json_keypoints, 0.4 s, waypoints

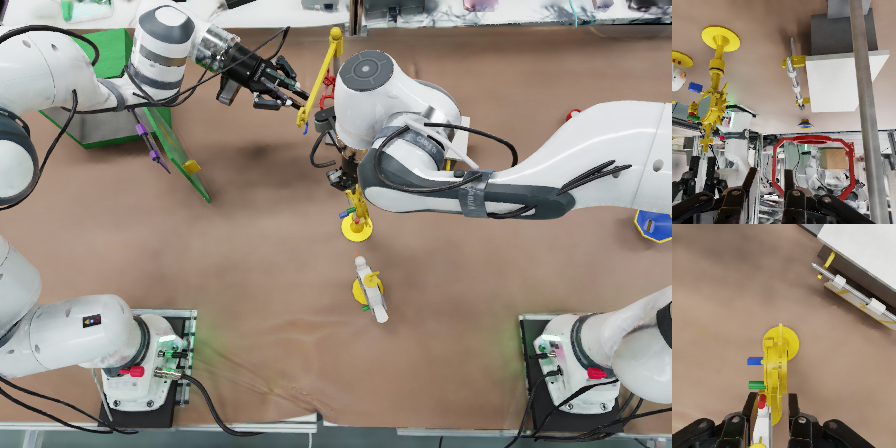R 306 -7 277, -1 0 -100, 36 -93 0, 26. L 508 122 297, -35 -85 -39, 93 -37 -2, 23. Camera -38 26 1051, 32 2 -95, 0 -100 -2
{"right": {"points": [307.0, -6.6, 397.4, 297.3, 14.6, 277.4, 313.9, -28.7, 277.4]}, "left": {"points": [549.5, 224.3, 343.2, 527.5, 114.0, 296.4, 488.0, 129.7, 297.2]}}

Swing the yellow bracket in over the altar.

{"right": {"points": [315.0, -95.1, 413.6, 306.1, -56.5, 297.4, 332.0, -101.3, 292.2]}, "left": {"points": [549.3, 225.1, 345.0, 527.2, 114.9, 297.9, 487.9, 130.6, 298.7]}}
